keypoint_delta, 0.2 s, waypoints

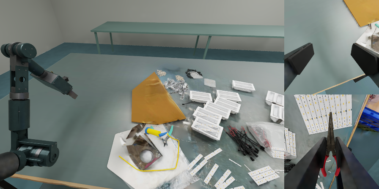R 812 570 169, 5 100 3, 9 3 -100, 15. L -367 410 541, 21 90 37, 88 0 -48, 72. Base. Camera 682, 0 61 79, 100 0 0

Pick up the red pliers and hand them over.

R438459584516499492512499523 L501500499494501504502500499 B500500500
